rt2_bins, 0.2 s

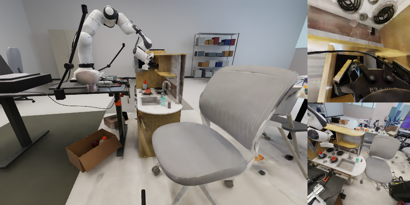R 708 137 332, 75 34 -56, -42 91 -1, 64. Camera 503 -1257 468, 9 93 -35, 100 -10 0

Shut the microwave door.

0 103 117 135 129 130 129 70
